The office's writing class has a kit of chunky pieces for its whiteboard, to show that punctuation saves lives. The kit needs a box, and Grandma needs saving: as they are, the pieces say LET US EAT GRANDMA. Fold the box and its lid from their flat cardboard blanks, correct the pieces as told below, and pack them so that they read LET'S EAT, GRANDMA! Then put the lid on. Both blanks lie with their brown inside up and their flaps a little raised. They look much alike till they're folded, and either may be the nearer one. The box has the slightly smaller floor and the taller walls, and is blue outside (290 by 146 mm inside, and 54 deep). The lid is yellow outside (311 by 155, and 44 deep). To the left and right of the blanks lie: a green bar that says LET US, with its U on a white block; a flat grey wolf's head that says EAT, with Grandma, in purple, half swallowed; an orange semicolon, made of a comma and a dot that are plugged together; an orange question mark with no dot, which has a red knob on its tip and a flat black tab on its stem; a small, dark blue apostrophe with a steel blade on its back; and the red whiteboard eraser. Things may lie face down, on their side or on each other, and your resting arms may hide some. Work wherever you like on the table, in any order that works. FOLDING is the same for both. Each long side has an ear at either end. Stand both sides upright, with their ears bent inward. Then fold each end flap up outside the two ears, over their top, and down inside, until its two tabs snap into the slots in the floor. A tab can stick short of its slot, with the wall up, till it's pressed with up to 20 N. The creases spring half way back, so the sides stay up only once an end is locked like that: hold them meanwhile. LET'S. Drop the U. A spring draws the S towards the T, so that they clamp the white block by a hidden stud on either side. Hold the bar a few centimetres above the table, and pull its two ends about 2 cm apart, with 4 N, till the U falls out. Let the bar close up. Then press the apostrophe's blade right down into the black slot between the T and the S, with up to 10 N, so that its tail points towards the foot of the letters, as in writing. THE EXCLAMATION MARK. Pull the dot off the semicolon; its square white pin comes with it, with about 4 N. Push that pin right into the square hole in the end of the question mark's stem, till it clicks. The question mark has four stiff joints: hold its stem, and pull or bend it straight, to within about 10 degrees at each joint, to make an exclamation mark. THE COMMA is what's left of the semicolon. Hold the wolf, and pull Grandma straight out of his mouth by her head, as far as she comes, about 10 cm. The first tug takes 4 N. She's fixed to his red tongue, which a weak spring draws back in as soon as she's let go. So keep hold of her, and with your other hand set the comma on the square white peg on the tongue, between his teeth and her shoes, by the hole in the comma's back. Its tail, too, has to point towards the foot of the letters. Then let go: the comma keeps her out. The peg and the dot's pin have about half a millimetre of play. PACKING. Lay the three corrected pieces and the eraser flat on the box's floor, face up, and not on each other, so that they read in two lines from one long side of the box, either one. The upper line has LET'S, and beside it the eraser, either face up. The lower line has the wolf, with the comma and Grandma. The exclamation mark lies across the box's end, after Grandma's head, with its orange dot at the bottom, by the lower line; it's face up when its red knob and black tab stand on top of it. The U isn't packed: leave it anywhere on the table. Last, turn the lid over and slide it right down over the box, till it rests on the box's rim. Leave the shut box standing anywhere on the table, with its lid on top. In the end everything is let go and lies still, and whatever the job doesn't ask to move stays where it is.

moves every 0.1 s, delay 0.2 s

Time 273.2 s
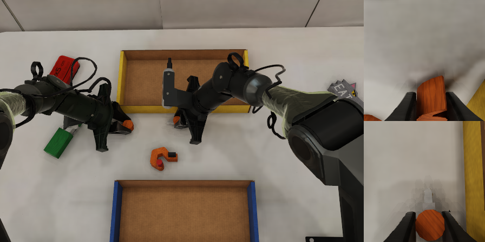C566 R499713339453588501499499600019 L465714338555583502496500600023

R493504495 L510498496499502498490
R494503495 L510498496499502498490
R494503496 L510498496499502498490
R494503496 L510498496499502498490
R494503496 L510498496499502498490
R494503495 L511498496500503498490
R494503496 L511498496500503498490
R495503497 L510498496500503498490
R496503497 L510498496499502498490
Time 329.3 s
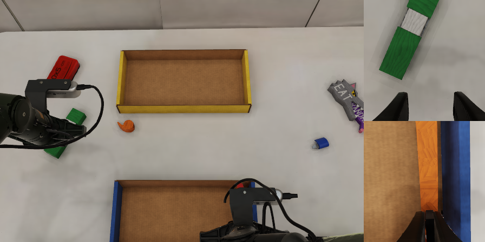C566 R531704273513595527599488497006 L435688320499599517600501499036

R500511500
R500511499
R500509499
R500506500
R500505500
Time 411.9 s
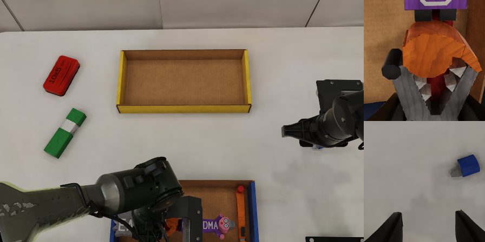C566 R569688318502598518600499497039 L483697276480598490498490401044

L502496497
L502496497
L502496497
L502496497
L502496498
L501497498
L500498499
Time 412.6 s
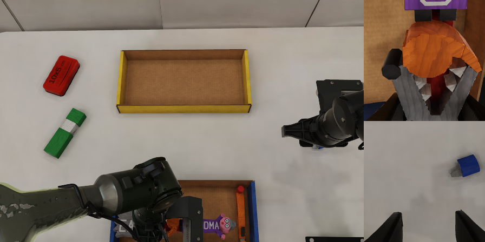C566 R569688318502598518600499497039 L483697276481598490498490401044

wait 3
L500509499499500501490
L500519498
L500527498
L501529498
L501523499
L501519499
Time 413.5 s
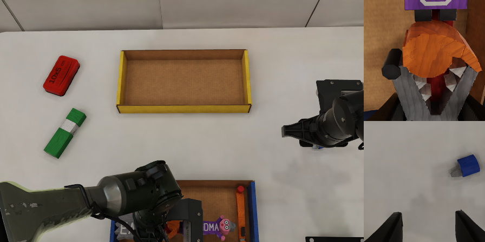C566 R569688318502598518600499497039 L483703275481598489499489401044

L501517499
L500516499
L500515499
L500513499
L500510499
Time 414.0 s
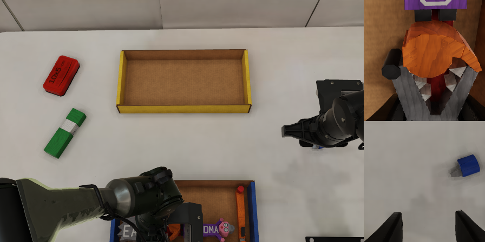C566 R569688318502598518600499497039 L483709275481598489499489401044

L500509499
L499510500
L499511500
L499509500
L499506499
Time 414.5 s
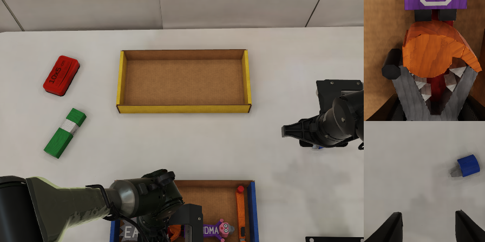C566 R569688318502598518600499497039 L483711275481598490500489401044

L499504499
L499504499
L498504500
L498504500
L499504500
L499504500
L499504500
L499503500
L499503500
L499503500
L499503500
L499503500500501500514
L499502500500501500510
L499502500500501500508
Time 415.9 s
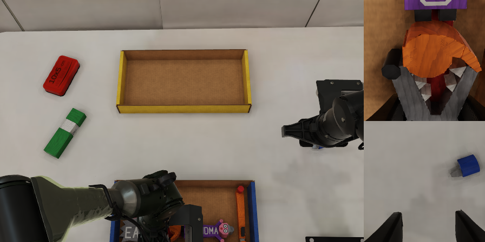C566 R569688318502598518600499497039 L483712274481598489500489401044

L499501500
hold
hold
L499484500
L499467500
L499453500
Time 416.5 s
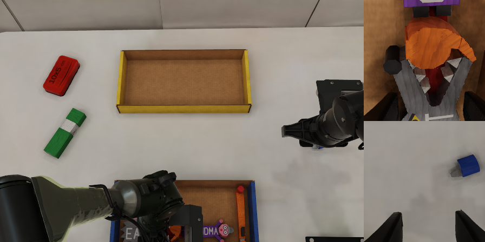C566 R569688318502598518600499497039 L483710274482598489499489401053

L499448500
L498464501
L497482501
L498495502
L499498503
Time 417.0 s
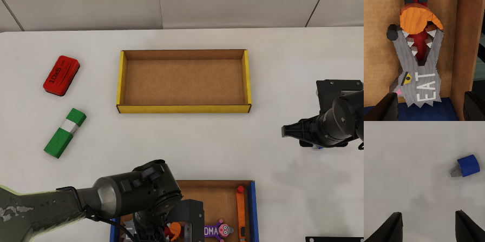C566 R569688318502598518600499497039 L484696274482598488498488401053

L500499503
L500499503
L500499503
L500499503
L500499503
L500499502
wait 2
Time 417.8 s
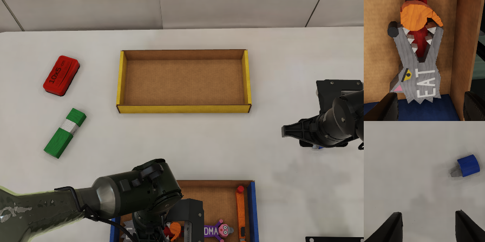C566 R569688318502598518600499497039 L483695274482598489498489401053

hold
hold
L503499515500495500500
L506499530501490499500
L507500541501486498500
L504502530501489499500
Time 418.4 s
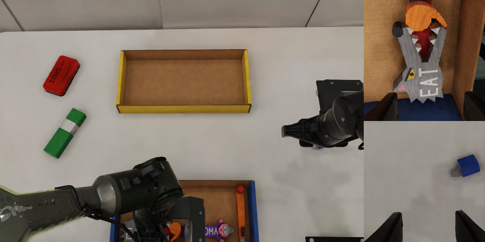C566 R569688318502598518600499497039 L485694280484598489504490401053

L501502531501489499500
L499502535501488500500
L499502542501486499500
L499502531501490500500
L496502531501490500506
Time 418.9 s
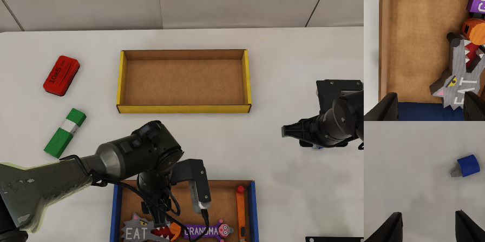C566 R569688318502598518600499497039 L486694294488599489521492403053

L493503535501489499506
L492503542501486499500
L493503531500489499500
L491503530501490500500
L487503533501489500500
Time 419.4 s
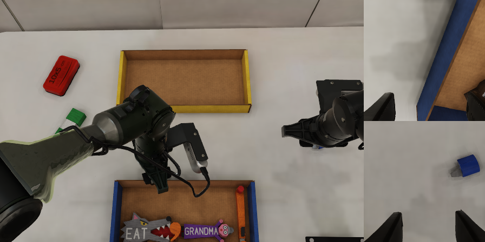C566 R569688318502598518600499497039 L484695308491599489536493407058

L485503539501487499500
L488503530501490499500
L486503529501490500505
L483504531501490500505
L480504537501488499500
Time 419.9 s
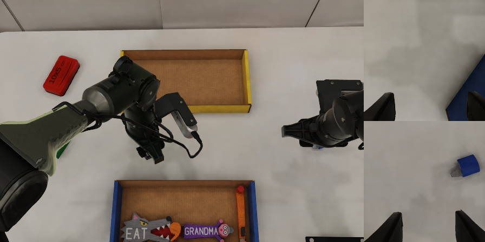C566 R569688318502598518600499497039 L480695320493599490547495412060

L483504528501490500500
L481503527501490500500
L478504529501490500500
L475504534501488499500
L479504525501491500500
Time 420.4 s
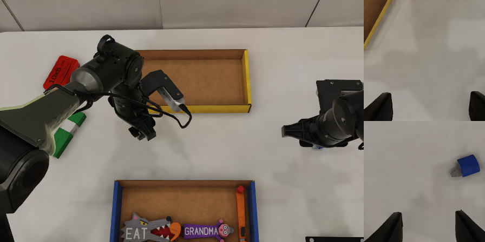C566 R569688318502598518600499497039 L472696334496600492561496421062

L478504524501491500505
L475504525501490500505
L471504530501488499500
L476504523501491500500
L474504521501491500500
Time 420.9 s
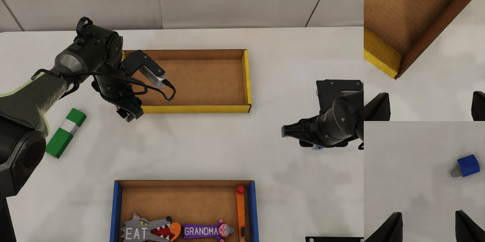C566 R569688318502598518600499497039 L462697346497600494572497430066

L471505522501490500500
L467505525502489500500
L473504519501491500500
L472504518501491500505
L469504519501490500505
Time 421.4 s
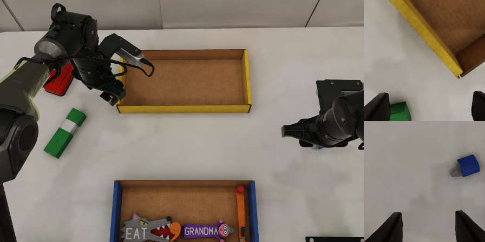C566 R569688318502598518600499497039 L451698354498600496580499440068

L464505522502489500500
L471505516501491500500
L469505514501491500500
L466505515501491500500
L463505516501490500500
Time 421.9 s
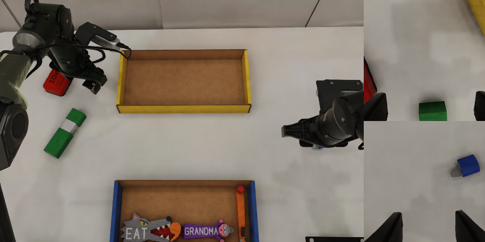C566 R569688318502598518600499497039 L440699361498600497586500450071

L469504512501492500500
L473504509501493500505
L476504507501494500505
L479504507501494500500
L481504506501495500500
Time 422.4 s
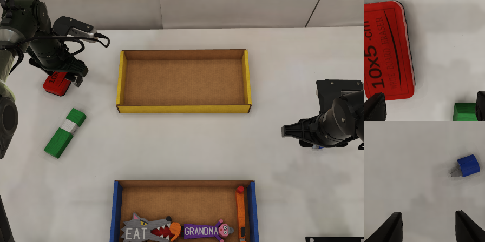C566 R569688318502598518600499497039 L429700365499600499591501459075

L483503505501495500500
L486503505500496500500
L488503505500497500500
L489503504500497500500
L488503502
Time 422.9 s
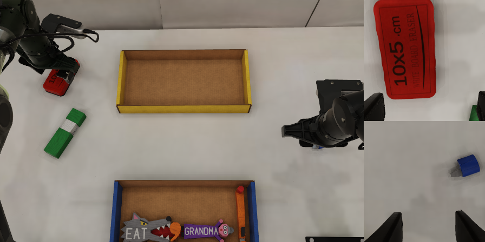C566 R569688318502598518600499497039 L423701368499600500593501464075

L488502502501497500500
L491502502
L494502502
L496502502
L497502502
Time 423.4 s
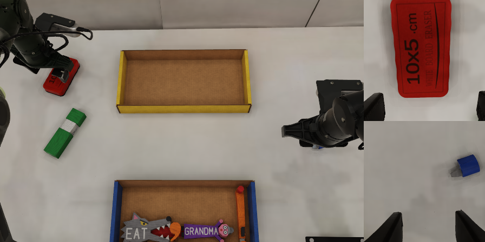C566 R569688318502598518600499497040 L420701368499600500594501466075

L497502502
L497502502
L497502501
L498501501
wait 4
L499511502
L499520503500501500500
L498523502
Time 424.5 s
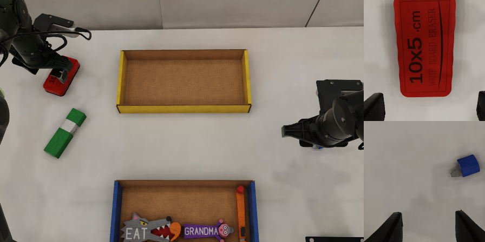C566 R569688318502598518600499497040 L419702368499600500594501467075

L499523500
L499520499
L500517499
L500514498
L500512498
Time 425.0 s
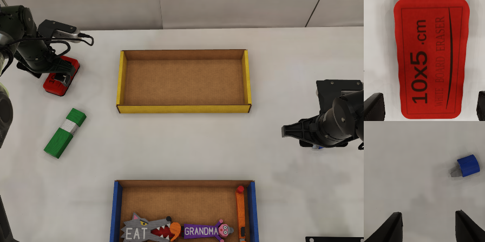C566 R569688318502598518600499497040 L419710369499600500595501467075

L500512498
L500509497
L500509497
L500510497
L501508497
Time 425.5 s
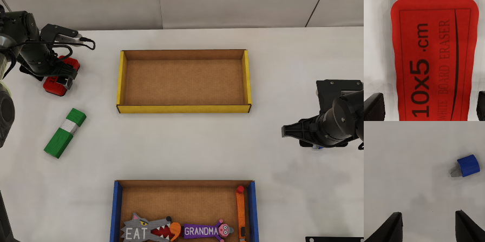C566 R569688318502598518600499497040 L419713370499600500595501468075

L501506497
L501504497
L501503497
L501502497
L501503497
L501503497
L501503497
L501503497
L501503497
L501502498
hold
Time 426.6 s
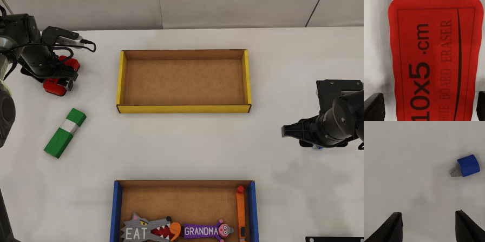C566 R569688318502598518600499497040 L419715369499600500594501467075

hold
hold
hold
L500500499500501500460
L500500499500501500460
L500500499500500500460
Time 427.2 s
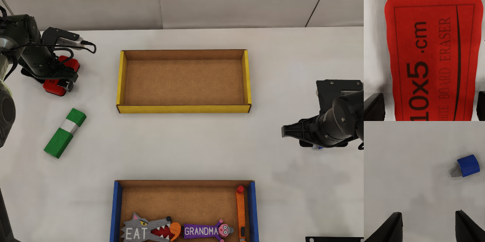C566 R569688318502598518600499497040 L419715369499600499594501466061

L500499500500500500460
L500499500500500500460
L500499500500500500460
hold
hold
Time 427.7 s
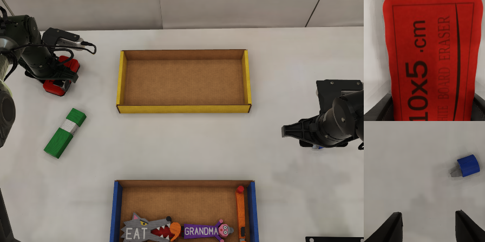C566 R569688318502598518600499497040 L419715369499600499594501466054

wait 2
L500486500
L501473499
L505464500
L510458500
L522464499502504501490
L534471497502508501490
L537479496501509502490
L538484493500510502490
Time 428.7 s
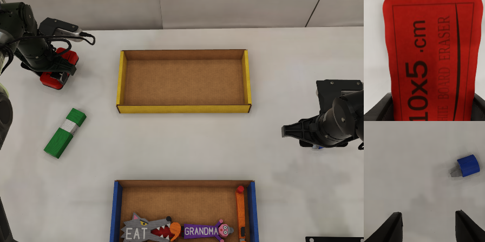C566 R569688318502598518600499497040 L425703369498600501592502461054

L539487489500510502490
L541487488501510502490
L530489491501507502490
L530491491501507502490
L533492488501507502490
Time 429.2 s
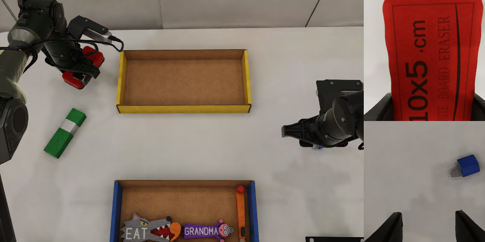C566 R569688318502598518600499497040 L441699365496600501585503447054

L538492486502509502490
L531493489502507501490
L531493489503507501490
L532494487503508501490
L536493484503509501490
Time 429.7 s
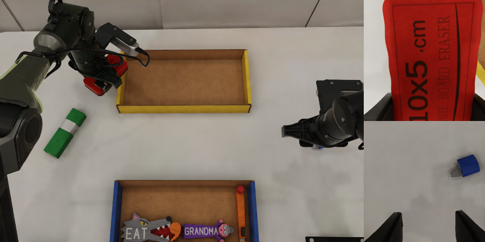C566 R569688318502598518600499497040 L453698360495600501579505438054

L530494488503507501490
L530494486503507501490
L531494483503508501490
L535493479503510501490
L528494485503507501490
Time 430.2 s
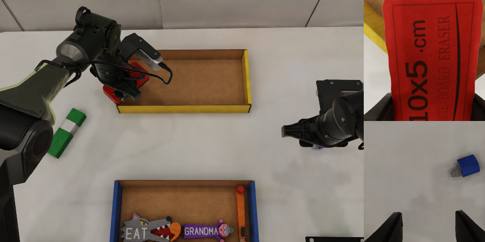C566 R569688318502598518600499497040 L465697353493600503570507429054

L527494483503507500490
L528494480503508500490
L531494476503510501490
L526494481503508500490
L525494480503508500490
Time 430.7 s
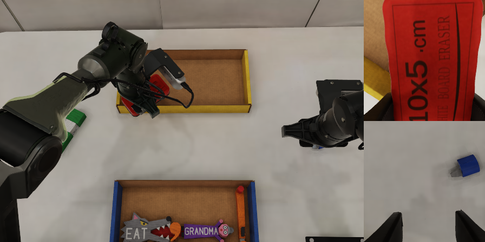C566 R569688318502598518600499497040 L477697344492600505559509420054

L526494476504509500490
L528494472504510500490
L524495478503508500490
L523495477503508500490
L523495474503509500490
